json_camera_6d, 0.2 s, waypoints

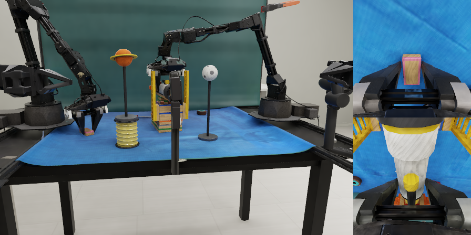R -51 -122 1031, -9 89 45, -95 6 -32, 43. L -336 50 934, 0 98 22, -72 15 -68, 31. Camera 274, 0 -98 -22
{"right": {"position": [-0.051, -0.122, 1.031], "rotation": [0.309, 0.450, -0.838, -0.947, 0.063, -0.315], "gripper": 0.043}, "left": {"position": [-0.336, 0.050, 0.934], "rotation": [0.694, 0.157, -0.703, -0.720, 0.148, -0.678], "gripper": 0.031}}

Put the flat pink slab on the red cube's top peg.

{"right": {"position": [-0.051, -0.122, 1.031], "rotation": [0.309, 0.450, -0.838, -0.947, 0.063, -0.315], "gripper": 0.032}, "left": {"position": [-0.336, 0.044, 0.933], "rotation": [0.694, 0.157, -0.703, -0.720, 0.148, -0.678], "gripper": 0.020}}
